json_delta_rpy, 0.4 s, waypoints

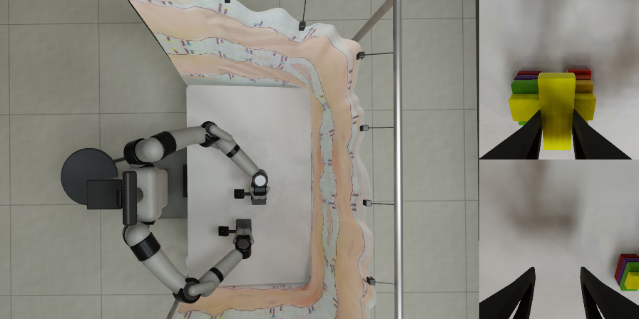R 375 -181 105, 1 0 -100, -1 100 0, 44. L 440 -21 63, 0 2 -100, -1 100 2, 28. Camera 373 119 1991, -1 1 -100, 100 0 -1

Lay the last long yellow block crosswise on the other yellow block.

{"right": {"position": {"x": 0.2, "y": -0.3, "z": 0.6}, "rotation": {"roll": 0.1, "pitch": -0.1, "yaw": 0.1}, "grip": 0.49}, "left": {"position": {"x": 0.2, "y": -1.7, "z": -3.0}, "rotation": {"roll": -0.6, "pitch": 0.3, "yaw": -0.1}, "grip": 0.00}}
